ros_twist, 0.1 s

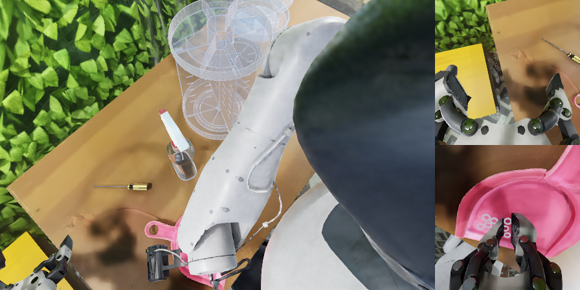R 223 128 13, 7 8 -99, 77 -64 0, 10. L 456 352 143, 77 -21 -60, -25 -97 1, 121. Camera 163 141 719, 28 -33 -90, -76 -65 0

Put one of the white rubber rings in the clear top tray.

right_twist: {linear: {x: 0.003, y: 0.003, z: 0.022}, angular: {x: 0.00, y: 0.00, z: 0.00}}
right_gripper: {position: 0.005}
left_twist: {linear: {x: 0.000, y: 0.000, z: 0.000}, angular: {x: 0.00, y: 0.00, z: 0.00}}
left_gripper: {position: 0.121}
